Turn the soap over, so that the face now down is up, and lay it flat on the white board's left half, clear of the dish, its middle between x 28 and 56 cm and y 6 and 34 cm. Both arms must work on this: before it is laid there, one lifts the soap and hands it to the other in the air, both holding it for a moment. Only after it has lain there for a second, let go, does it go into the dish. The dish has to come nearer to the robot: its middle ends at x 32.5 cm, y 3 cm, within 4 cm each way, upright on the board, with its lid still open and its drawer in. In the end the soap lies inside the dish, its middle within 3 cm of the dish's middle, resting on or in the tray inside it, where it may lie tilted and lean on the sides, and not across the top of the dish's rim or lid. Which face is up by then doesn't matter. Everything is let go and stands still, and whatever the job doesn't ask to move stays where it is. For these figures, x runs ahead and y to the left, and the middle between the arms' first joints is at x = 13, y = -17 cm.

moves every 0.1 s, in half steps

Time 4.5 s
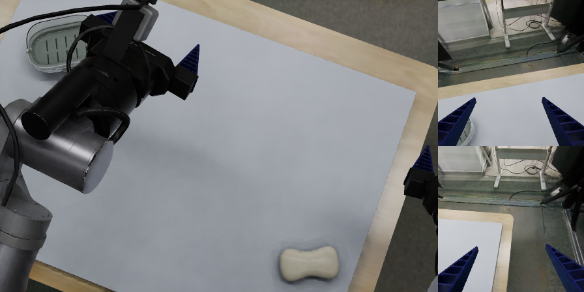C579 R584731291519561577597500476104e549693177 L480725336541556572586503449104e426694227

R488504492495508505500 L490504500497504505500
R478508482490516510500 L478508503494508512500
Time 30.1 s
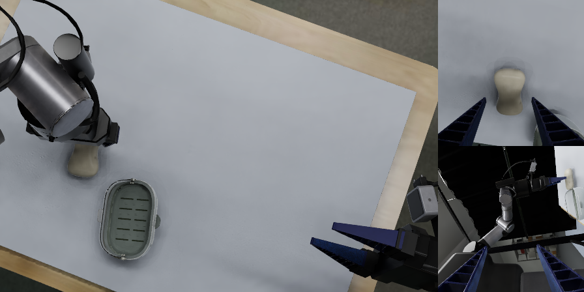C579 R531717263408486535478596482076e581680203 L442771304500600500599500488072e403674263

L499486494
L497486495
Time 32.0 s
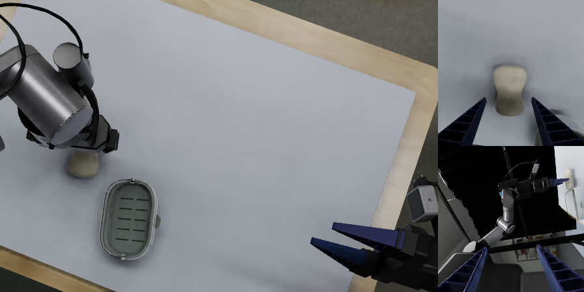C579 R531717263408486536478596482076e581680203 L442775302500600499599500489072e404676262

L500518502
L500512502
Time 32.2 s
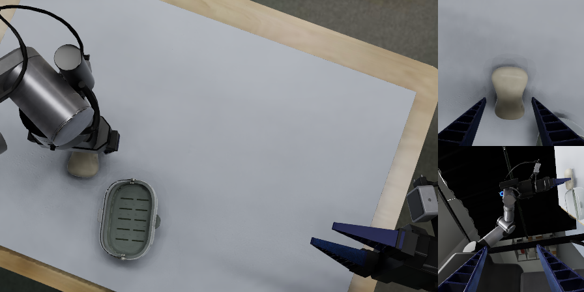C579 R531717263408486536478596482076e581680203 L442776302500600499599500489072e404676262

L502512502
L502514502
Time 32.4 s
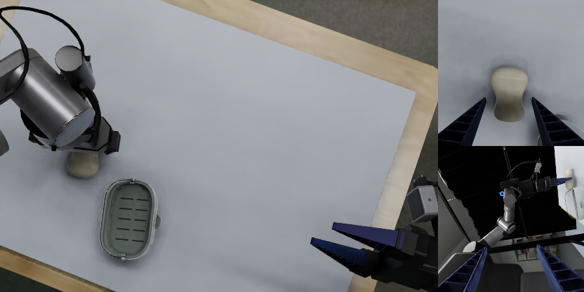C579 R531717263408486536478596482076e581680203 L442777302500600499599500489072e405677261

L500516502
L500512502
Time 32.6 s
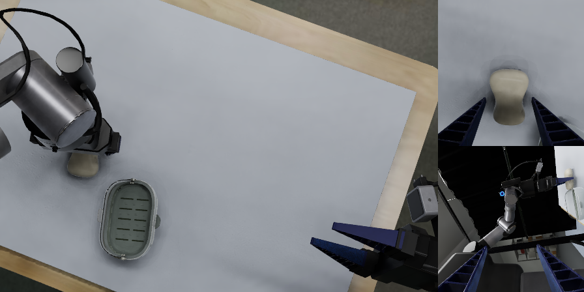C579 R531717263408486536478596482076e581680203 L442779302500600499599500489072e405677261

L500506502502500500460
L501502504502500500460
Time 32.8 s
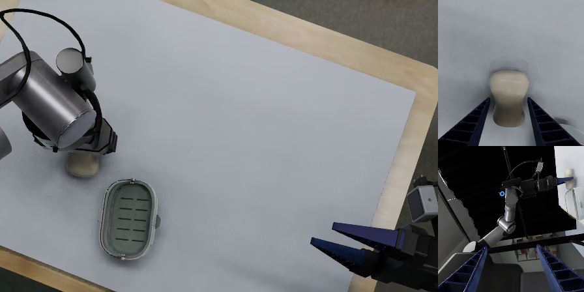C579 R531717263408486536478596482076e581680203 L442779302500600500599500489052e406677261

L500502502500500500471
L500502502500500500487
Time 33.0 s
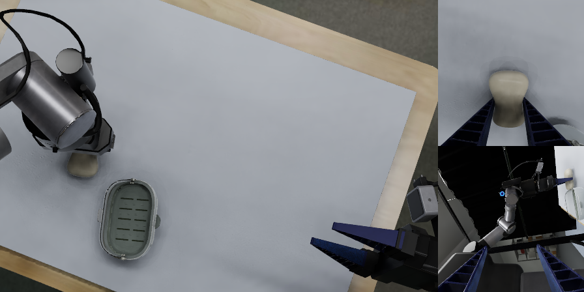C579 R531717263408486536478596482076e581680203 L442779302500600500599500489044e406677261

L500502502500502500487
L500500502500500500487
